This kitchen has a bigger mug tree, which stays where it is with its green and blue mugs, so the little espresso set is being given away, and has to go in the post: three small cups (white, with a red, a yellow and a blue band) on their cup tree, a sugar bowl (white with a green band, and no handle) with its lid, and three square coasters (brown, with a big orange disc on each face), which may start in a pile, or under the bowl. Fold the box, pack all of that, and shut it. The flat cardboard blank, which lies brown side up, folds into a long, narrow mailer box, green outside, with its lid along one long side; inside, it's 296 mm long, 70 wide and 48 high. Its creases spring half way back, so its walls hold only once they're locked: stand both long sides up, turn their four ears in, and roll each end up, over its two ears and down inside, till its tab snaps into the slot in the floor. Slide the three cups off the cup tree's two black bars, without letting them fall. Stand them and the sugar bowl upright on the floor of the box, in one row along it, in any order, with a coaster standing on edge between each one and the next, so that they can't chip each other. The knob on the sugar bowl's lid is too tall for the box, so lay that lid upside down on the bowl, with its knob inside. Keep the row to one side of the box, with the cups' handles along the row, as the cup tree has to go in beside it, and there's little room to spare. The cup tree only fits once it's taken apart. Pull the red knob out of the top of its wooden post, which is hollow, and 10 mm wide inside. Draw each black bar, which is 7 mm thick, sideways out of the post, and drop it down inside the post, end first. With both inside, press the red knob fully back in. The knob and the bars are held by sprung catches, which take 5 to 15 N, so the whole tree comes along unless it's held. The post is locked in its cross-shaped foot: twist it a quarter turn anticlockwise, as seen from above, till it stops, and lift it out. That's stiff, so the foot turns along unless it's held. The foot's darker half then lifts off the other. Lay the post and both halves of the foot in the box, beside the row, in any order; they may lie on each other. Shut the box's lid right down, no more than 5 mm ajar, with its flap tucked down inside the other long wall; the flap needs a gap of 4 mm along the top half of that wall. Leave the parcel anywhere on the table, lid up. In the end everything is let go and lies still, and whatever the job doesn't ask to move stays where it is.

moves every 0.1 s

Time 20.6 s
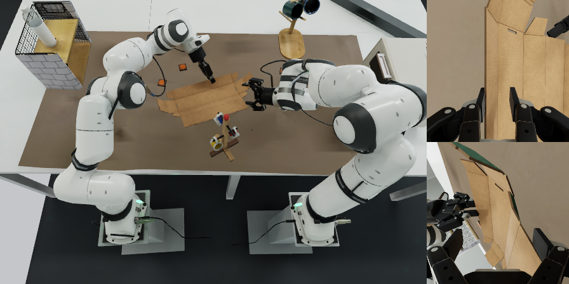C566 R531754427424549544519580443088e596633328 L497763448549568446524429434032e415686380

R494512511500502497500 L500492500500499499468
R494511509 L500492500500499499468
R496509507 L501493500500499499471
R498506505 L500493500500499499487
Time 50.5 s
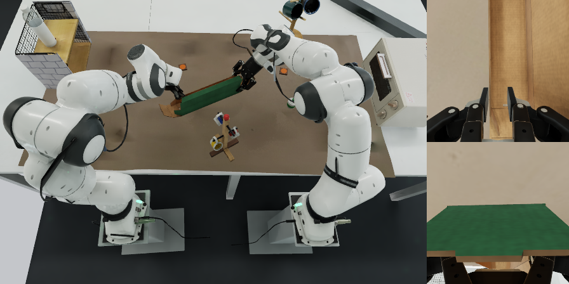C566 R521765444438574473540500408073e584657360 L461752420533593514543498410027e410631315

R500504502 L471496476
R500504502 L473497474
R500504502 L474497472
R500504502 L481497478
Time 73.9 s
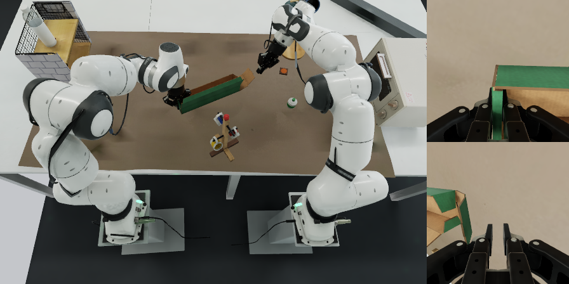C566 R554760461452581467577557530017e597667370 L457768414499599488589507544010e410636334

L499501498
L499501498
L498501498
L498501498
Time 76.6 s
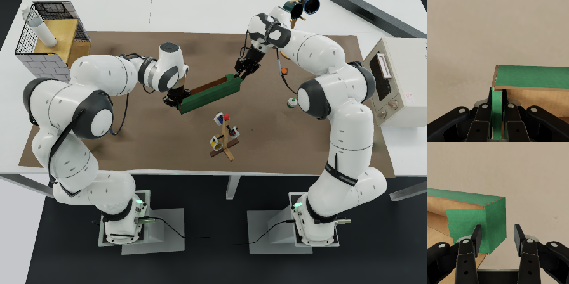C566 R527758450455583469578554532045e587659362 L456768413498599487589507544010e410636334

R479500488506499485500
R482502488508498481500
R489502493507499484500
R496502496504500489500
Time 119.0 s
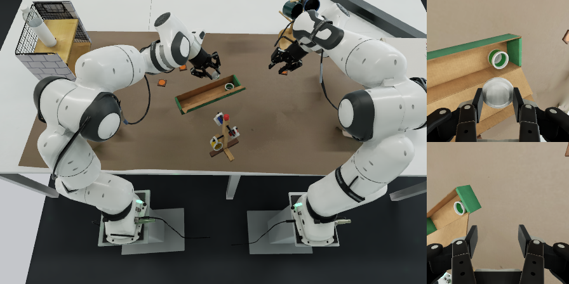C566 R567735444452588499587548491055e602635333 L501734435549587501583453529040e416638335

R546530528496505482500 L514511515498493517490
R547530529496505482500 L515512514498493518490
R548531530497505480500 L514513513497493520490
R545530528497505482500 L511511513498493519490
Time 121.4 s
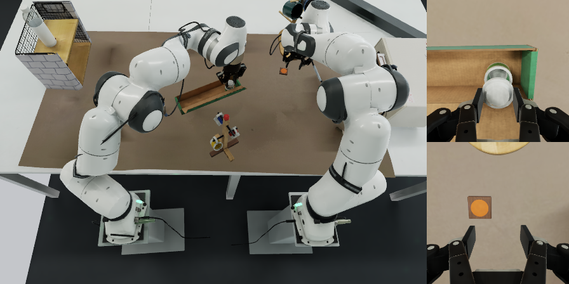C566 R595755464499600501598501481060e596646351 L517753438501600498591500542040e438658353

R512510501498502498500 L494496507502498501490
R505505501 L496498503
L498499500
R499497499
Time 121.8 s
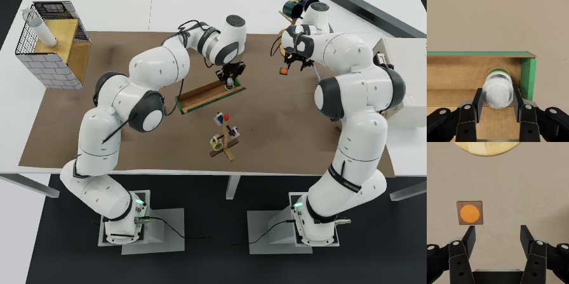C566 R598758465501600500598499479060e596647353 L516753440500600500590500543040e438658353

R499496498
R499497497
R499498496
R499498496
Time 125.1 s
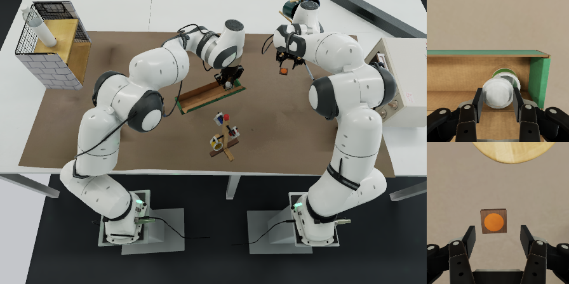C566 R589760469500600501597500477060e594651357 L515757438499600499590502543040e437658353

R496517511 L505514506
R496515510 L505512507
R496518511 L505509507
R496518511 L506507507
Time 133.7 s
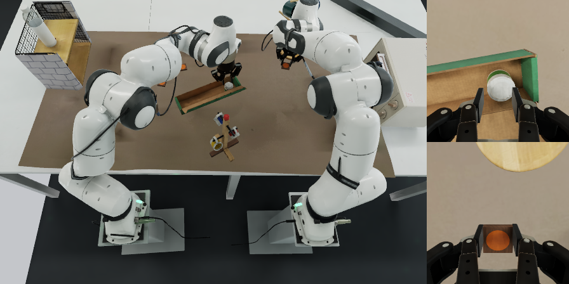C566 R588758472500600500598500479039e593653359 L513754440511599499596490525034e432654353

L478501497503524489481
L479501496504524489490
L484506495504520491483
L488511495503516493492
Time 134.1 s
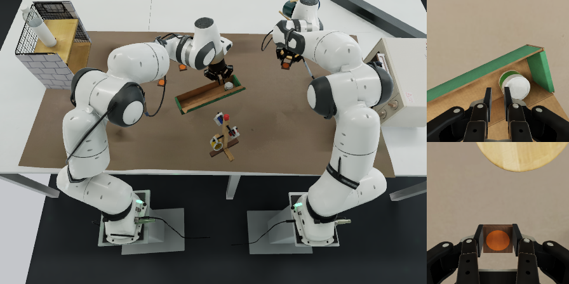C566 R588758472500600500598500479039e593653359 L507755441522598498598478503015e425650352

L495519496502510496486
L500525497501506498493
L505525499501503499490
L508524501
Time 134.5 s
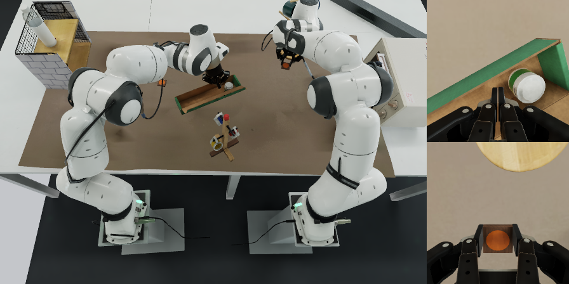C566 R588758472500600500598500479039e593653359 L505761439524597498597476498002e424650352

L512518504
L514512506
L516507507
L518504508
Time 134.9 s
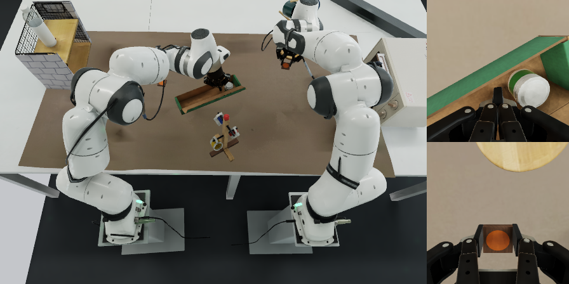C566 R588758472500600500598500479039e593653359 L507764438524597498597476498000e424651353

L519503509
L520503511
L520504512
L520505512
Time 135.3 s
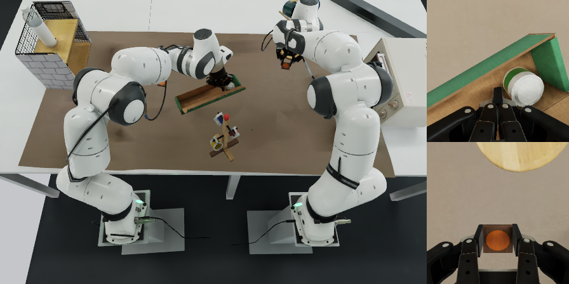C566 R588758472500600500598500479039e593653359 L510764437525597498597475496000e426652354

L520506512
L520506512
L516505512
L512505512
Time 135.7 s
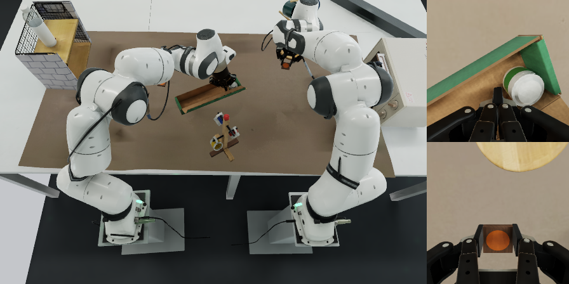C566 R588758472500600500598500479039e593653359 L514764438526597498596474496000e427653355

R485497495498504503490 L509505511
R471493491496508506490 L507504511
R461491487495511508490 L506504510
R452487486494513511490 L502500510
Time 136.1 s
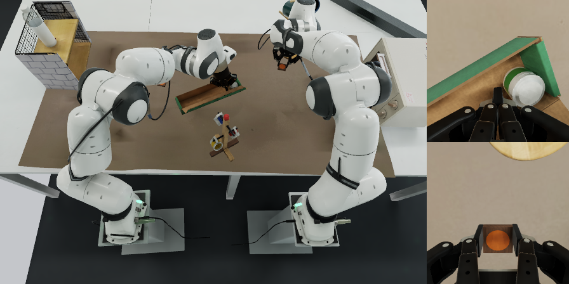C566 R584758470498600497597502474039e592653359 L514765438526596498596474496000e427654355

R449485485494514512490 L497497510
R452484486494513512490 L493492510
R453484486493513512490 L490482509
R452484485492514512490 L490473508
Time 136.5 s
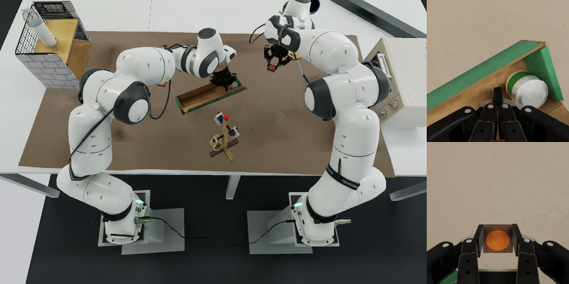C566 R568755465487599492591509459039e591652357 L514765439525597498597474497000e428654356

R453484486492513512490 L489467506
R452484486492513512490 L486462505502499500500
R451484486492514512490 L484460504502497499500
R453484486492513511490 L484462502502496497500
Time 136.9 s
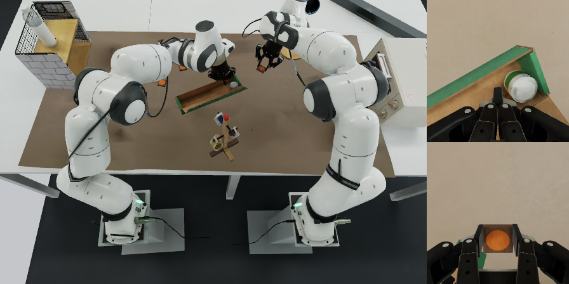C566 R555753461476596487583514446039e590652357 L512756442526597500597474498000e426652353

R452483486491513511490 L480466499502493494514
R451482486490513511490 L477470496503490491509
R453482487490513511490 L475473495504489489507
R453483487490513511490 L473473495505489488504
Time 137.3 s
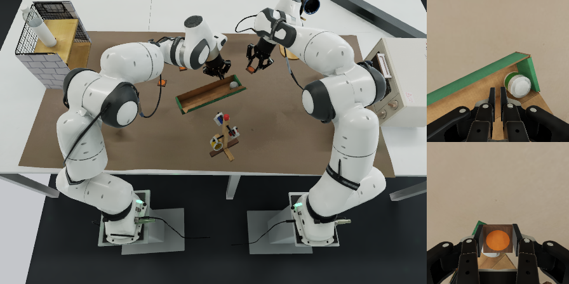C566 R542749457466593483574515435039e588652357 L507749444533594504594466508009e422647349

R452483487489513511490 L472473494505489487506
R453484488490512510490 L473474494506490488507
R452484488489512510490 L473473495506490488504
R451484488488512510490 L473473495506490487506
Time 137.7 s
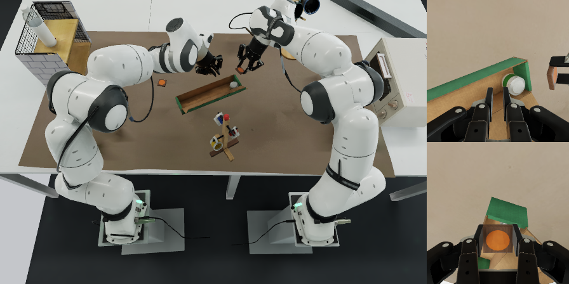C566 R529746452457588478564513424039e587652356 L502742444545589512587454518018e417641342

R453485489488511510490 L474474495506491488505
R453486490488511510490 L472474496506491488500
R451486491488511510490 L472474497506490487500
R453488493488511509490 L473474497506491488500
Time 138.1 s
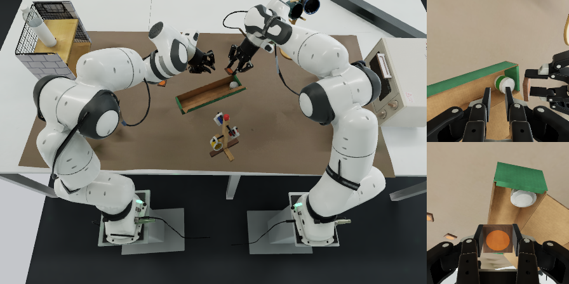C566 R516742448448581474554508416039e586653356 L496736445556581519577441526021e413637336

R455489494488510509490 L475477497505492490505
R460490496489509508490 L479481497505493492505
R465491497490507507490 L483483497505494493505
R470492499492506507490 L486486497504496495500
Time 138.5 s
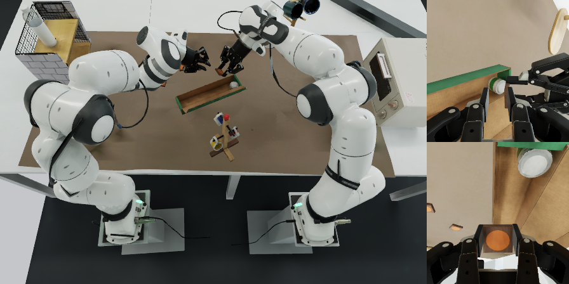C566 R505740444442576471547502412039e584654356 L491732445562575525568434531026e412635331

R474492500493505506490 L488488497504497496500
R478492502494504506490 L489489498504497497500
R483493503495503505490 L491490497504498498500
R487494505497502505490 L494494498504499499500
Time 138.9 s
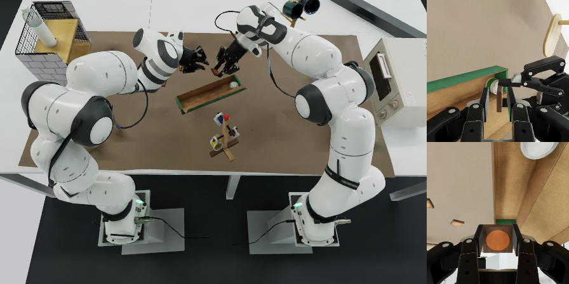C566 R501739443439573470544499410039e583654357 L490731446563572527565431533026e411635330

R490495505498502504490 L497497499504500499500
R491496505498501504490 L499499500504500500500
R492496505498501504490 L500501502504499500500
R492496505499501504490 L501502503504499500500
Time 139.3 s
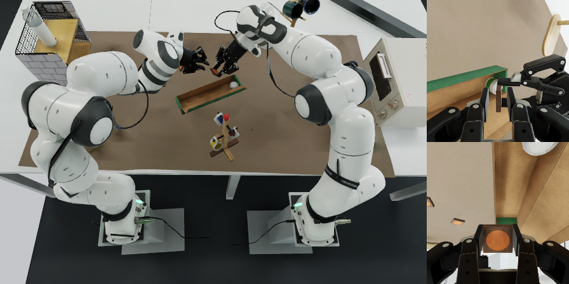C566 R500739443438572470543499410039e583655357 L490731445564572528564431533026e412635330

R493497505499501503490 L501502503504500500500
R496498504 L500501503504500500500
R499499503 L499500503503500500500
R501499502 L498498504503500500500
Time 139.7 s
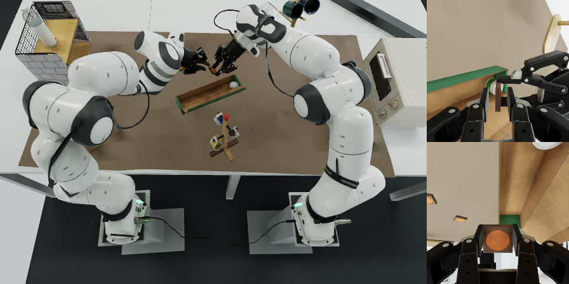C566 R499739444436571470542499409039e583656358 L491732445564572528564431533026e412635330

R502499501 L498498503503500500500
L498497503503500500500
L499498503503500500500
L499498502
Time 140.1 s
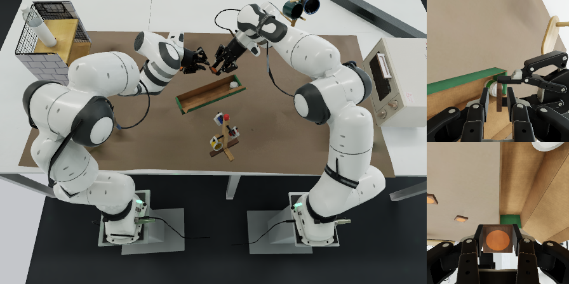C566 R499738445436571470542499409039e583656358 L491731446564571529564430532026e412635330

hold
hold
hold
hold
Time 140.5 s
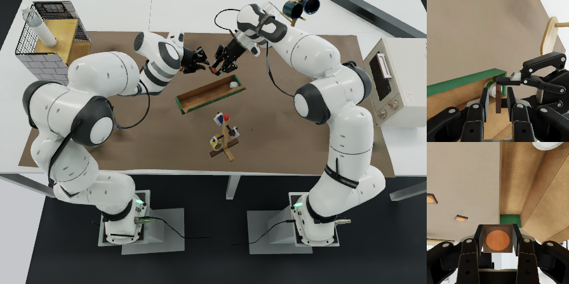C566 R499738445436571469542499409039e583656358 L490731446564571530564430531026e412635330

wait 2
L503504501499500502500
L506508503498500504500
L509512505497500505500
L512515507496500506500
L513514509496500505500
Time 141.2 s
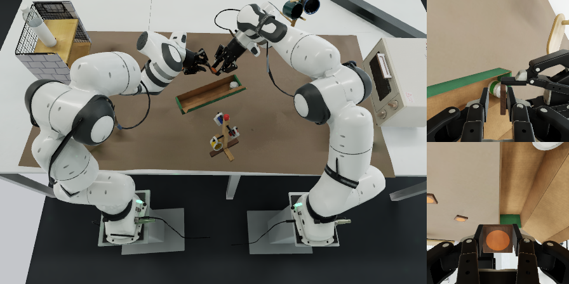C566 R499738445436571469542499409039e583656358 L491734446561574528567433531026e412635331

L514511510497499503500
L511507510
L508504509
L506502508
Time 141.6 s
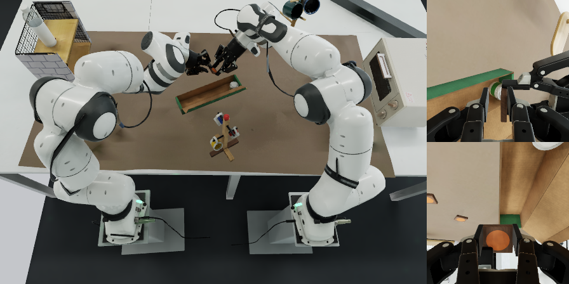C566 R499738445436571469542499409039e583656358 L493737447560575527568434532026e413637335

L505500507
L504500506499499501474
L502501505499499501474
L500501503499499500477
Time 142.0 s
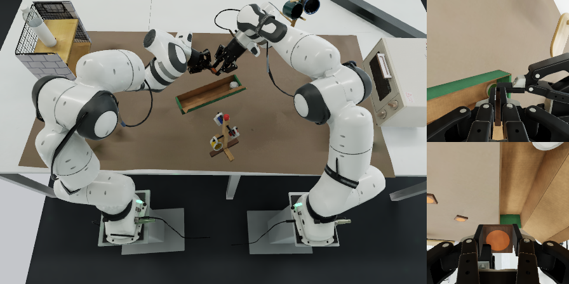C566 R499738445436571470542499409040e583656358 L495736448559576527569435533008e413637336

L498502501499499500493
L497502501500500500493
R499499498 L497502501500500500493
R499499498 L497502501
R499499498 L497502501
R499499498 L497502500
R499499498 L497502500
R500499498 L497502500
R500499498 L498502500
R500499498 L498502500
R500499498 L498502500
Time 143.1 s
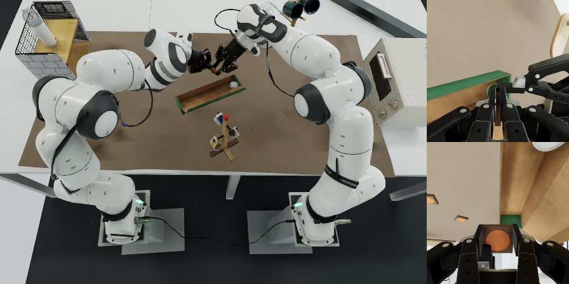C566 R499739445436571470542499409039e583656358 L495736448559576527568435533008e413637336

R500499498500499500519 L498502500
R500499498500499500519 L498502500
R500499498500499500519 L498502500
R500499499500500500514 L498502500
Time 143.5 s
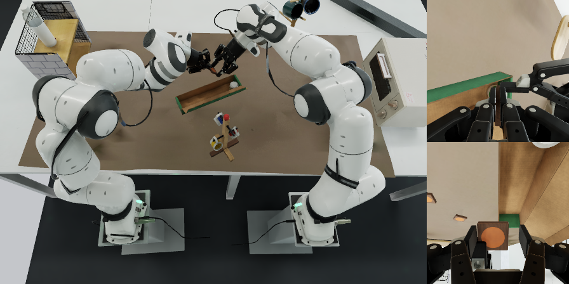C566 R499738444436571469543499410057e583656358 L494737449559576527568435534008e413638336

R502501501 L502500498
R502501503 L504499497
R501501503 L504498497
R501501503 L504498497
R501501503 L504498497
R501501503 L504498497
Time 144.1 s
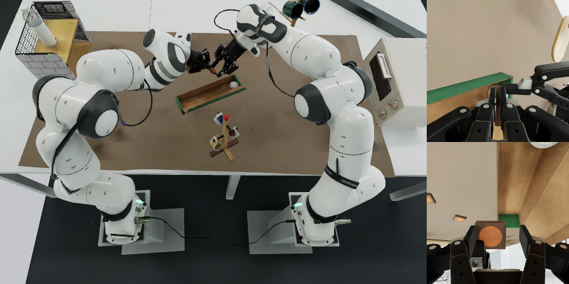C566 R499738444436571469543499410058e583655358 L494737449559576527568435534008e413638337

R501501503 L503498497
R500501502 L502498498
R500500502
R499500502
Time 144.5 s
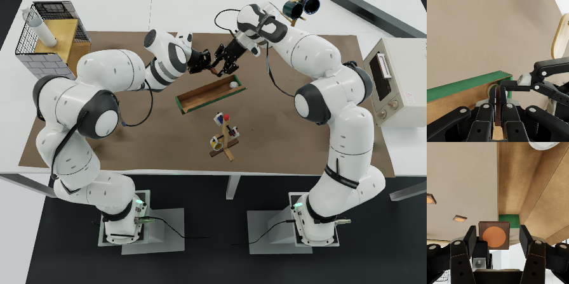C566 R499738444436571469542499409058e583655358 L495737448559576527569435533008e413638336

R507491506
R516482510
R522474499499499502500 L496494498499499501493
R526470485498498503500 L494490496498499503493
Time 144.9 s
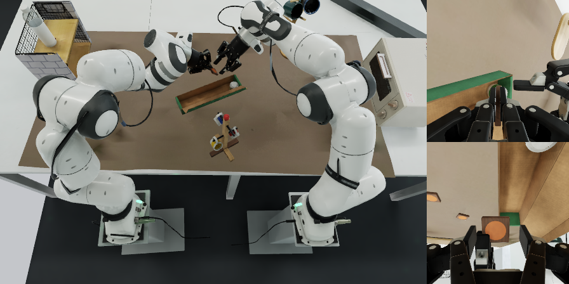C566 R503734445435570470542500409058e585654357 L495737448559576527569435532008e413638336

R522476480498498503500 L493489495498499503493
R520480469497497504491 L498493494495499508493
R518482460497497506491 L503498493493499512493
R518482454497496507491 L508502493491498515493
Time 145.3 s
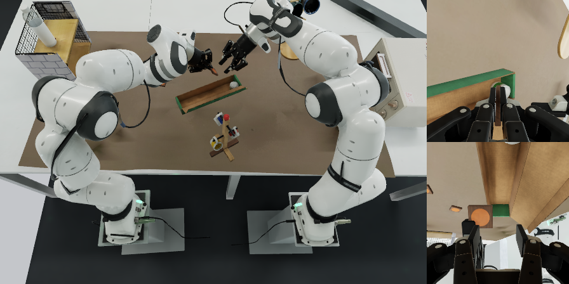C566 R508727438434567467543498410049e589648352 L495736447553581524574442533008e414637335

R515487463498497506500 L507501496493498511493
R516486462498497506494 L508504498493498511493
R517484460498497506494 L508508500492498513493
R518482456497497507494 L510511501491497516493
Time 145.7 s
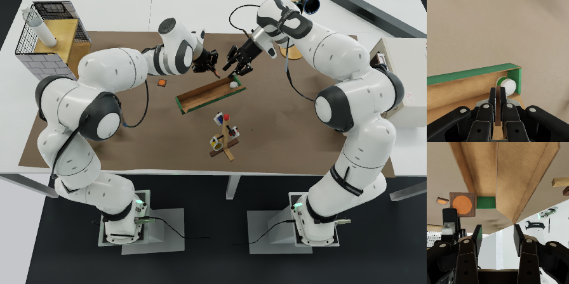C566 R512723428432564464545498411043e592642344 L499736444542589519581454536008e415638336

R515485466498498506500 L509508504493497512493
R516483465498498507494 L511508505493497512493
R517482462498498507494 L509510505493497514493
R518480457498497508494 L510511504492497516493
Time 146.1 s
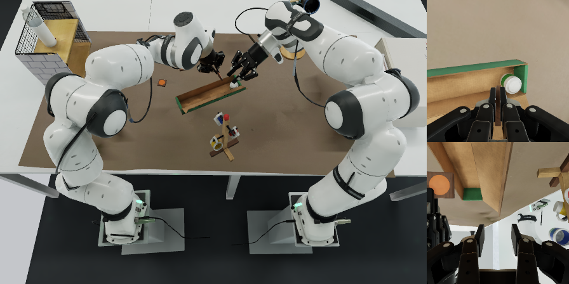C566 R516719418429560461546497411038e596637337 L502738442531594512586466538008e419640340

R515485467499498506500 L508508506494497513493
R515483466499498507500 L509508507495496513493
R516481464498498507500 L508509507494496515493
R518479459498498508500 L509509506493496518493
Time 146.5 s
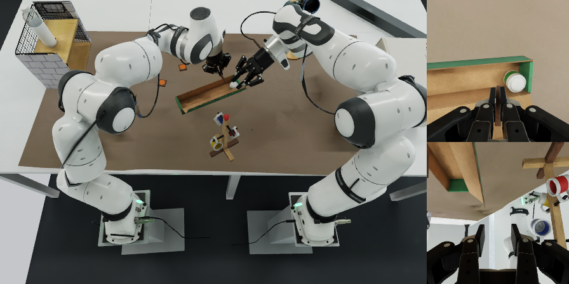C566 R520714408428555459548497412037e599633329 L506739441520598506590480539008e423644345

R515483469499499507500 L507507507495496514493
R516482467499499507494 L507509509497496513493
R517480464498498507494 L505512510497496513493
R517479462498498508494 L503513508497496513493
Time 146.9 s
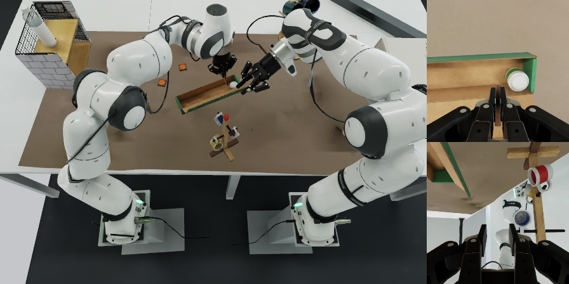C566 R524710398426551456549497413032e602631321 L510741440509600500591491540008e428650349

R514482470499499507500 L502510509498496511493
R513483473500499506500 L500511510500496508493
R512484476500499506500 L496510510501496507493
R510485479500499506500 L493510509501496506493
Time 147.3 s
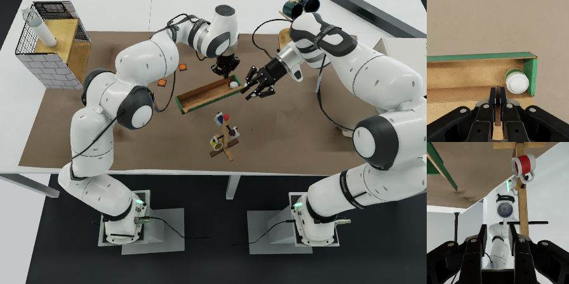C566 R527707390425548455550497414031e605629314 L512745441505600498592496539008e431654352

R509486482500500506500 L492508507501496506493
R508488485500500505500 L493507507502496505493
R508489487500500505500 L493506506502496505493
R507489489500499505500 L493505507502496505493
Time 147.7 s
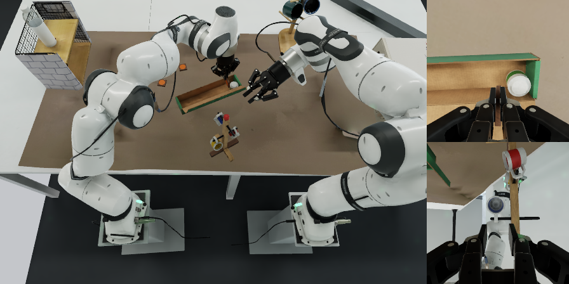C566 R528705386424546454550497414031e606629310 L512746441505600497592497540008e432654353

R506489490500499505500 L493506507502496505493
R506489491500499505500 L494506507502496505493
R506489492500500504500 L494506507503496505493
R505490494501500504500 L494505507503496505493
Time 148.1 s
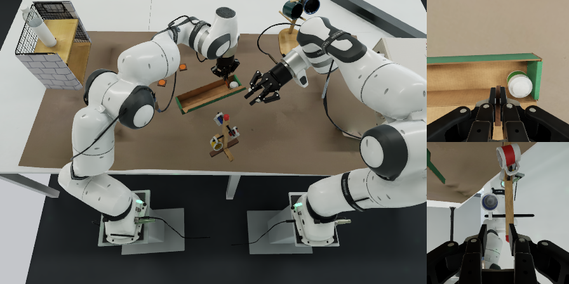C566 R530704383424544453551497414031e607628308 L511747440504600497592498540008e432655353

R504491497501500504500 L494504507503496505493
R503492498501500504500 L494503508503496504493
R503492499501500503500 L494502508503496504493
R502493500501500503500 L494502508503496504493
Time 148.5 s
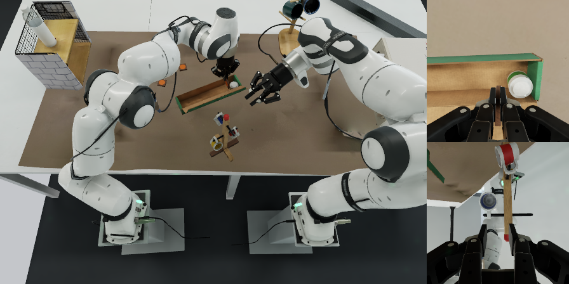C566 R530703382423544453551497414031e607628307 L511748440504600497592498540008e432655354

R502493500501500503500 L494502508503496504493
R502494500 L496502506502497504493
R502496500 L498501504501498502493
R501498500 L499501502
